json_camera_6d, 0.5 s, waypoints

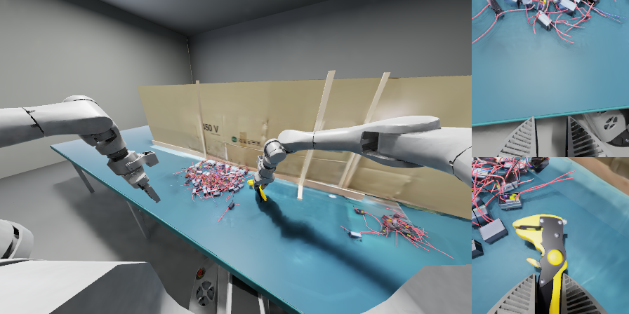R 138 189 793, -6 65 76, 99 -8 15, 29. L -369 184 599, 13 79 59, 81 26 -52, 37. Base. Camera 573, 0 -89 -45
{"right": {"position": [0.138, 0.189, 0.793], "rotation": [-0.159, -0.758, 0.633, 0.986, -0.084, 0.147], "gripper": 0.029}, "left": {"position": [-0.369, 0.184, 0.599], "rotation": [0.567, -0.550, 0.614, 0.814, 0.259, -0.520], "gripper": 0.037}, "base": [0.000, 0.000, 0.000]}

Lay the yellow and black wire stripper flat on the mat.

{"right": {"position": [0.139, 0.169, 0.784], "rotation": [-0.162, -0.759, 0.630, 0.985, -0.088, 0.148], "gripper": 0.024}, "left": {"position": [-0.369, 0.184, 0.599], "rotation": [0.568, -0.549, 0.614, 0.813, 0.258, -0.522], "gripper": 0.037}, "base": [0.000, 0.000, 0.000]}
